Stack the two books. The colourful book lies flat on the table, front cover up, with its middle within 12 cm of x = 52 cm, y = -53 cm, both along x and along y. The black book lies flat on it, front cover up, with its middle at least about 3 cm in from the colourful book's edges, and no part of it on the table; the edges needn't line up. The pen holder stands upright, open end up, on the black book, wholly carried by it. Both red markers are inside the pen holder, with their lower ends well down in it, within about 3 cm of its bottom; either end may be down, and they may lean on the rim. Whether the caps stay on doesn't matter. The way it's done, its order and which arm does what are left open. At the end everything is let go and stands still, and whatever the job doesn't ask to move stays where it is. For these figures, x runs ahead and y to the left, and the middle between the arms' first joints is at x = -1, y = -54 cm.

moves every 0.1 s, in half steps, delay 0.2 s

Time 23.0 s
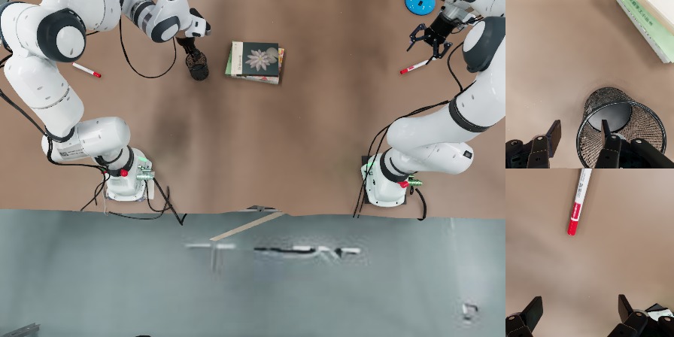C577 R671781430467588466560492420087e654660358 L436799444500600500564500423048e376660372

R611558563506530510500
R591562567503516506500
R582562564503506504500
R556546552
R537534538
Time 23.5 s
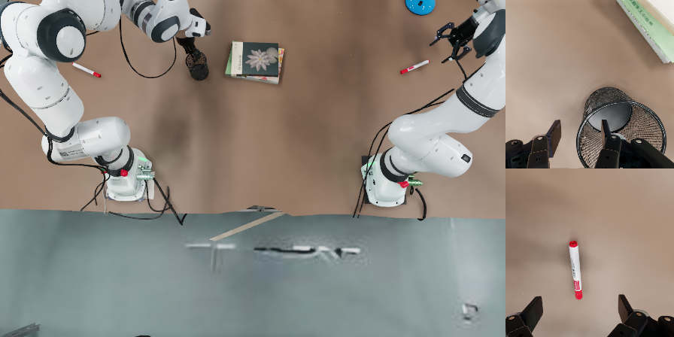C577 R698797444454587480540500408087e670675371 L436799444500600500564500423048e376660372

R516514517
R507504508
hold
hold
hold
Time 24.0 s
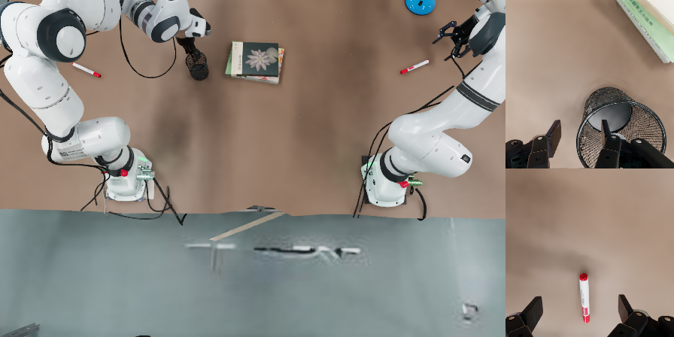C577 R703801449454587480540500409087e675683376 L436799444500600500564500423048e376660372

hold
R486518497500500500461 L500500500500500500460
R471534491500500500461 L500500500500500500460
R462550487501500498465 L500498500500500500460
R465550488501500498474 L500498500500500500464
R473540490500502500484 L500498500500500500473
